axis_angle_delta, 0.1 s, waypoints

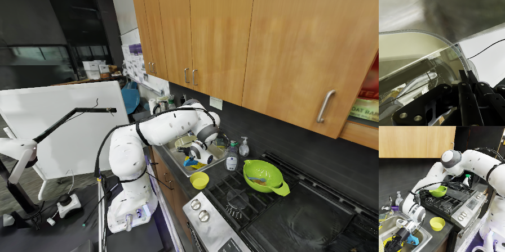R 387 455 10, -27 95 -18, -88 -17 45, 6. Camera 3 -529 763, 40 79 -46, 88 -47 -5

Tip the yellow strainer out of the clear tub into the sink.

position: 1.2 0.6 0.6; rotation: 0.86 -0.30 -0.41 3.5; gripper: 0.0
